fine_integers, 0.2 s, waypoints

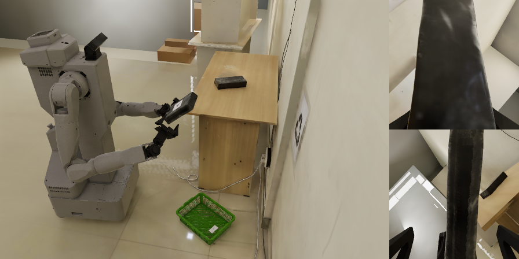R 527 -103 799, 38 84 40, 72 1 -69, 89. L 509 31 773, 42 -81 41, -71 -1 70, 48. Base. Head 0 44. Camera 781 -1499 1707, -7 82 -56, 100 9 0
52749,-10288,79917,-12066,-1743,-9995,8895,50931,3065,77270,11973,-1289,10269,4841,0,0,0,0,7736

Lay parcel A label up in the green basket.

52771,-10270,79973,-12066,-1740,-10004,8895,50874,3094,77361,11910,-1294,10249,569,-21,29,-7,0,7736
